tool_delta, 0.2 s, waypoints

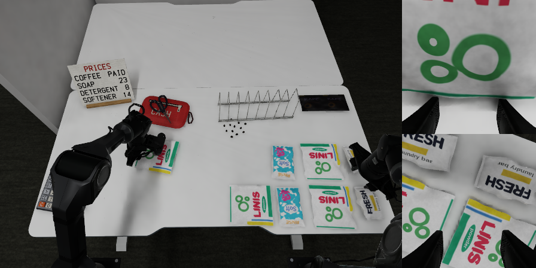R 464 718 245, 21 98 7, 33 0 -94, 51. L -256 846 393, -27 96 5, -18 0 -98, 52. Camera 861, -2 88 48, 100 2 0

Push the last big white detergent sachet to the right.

R500500500500500500501 L541500488499502498500
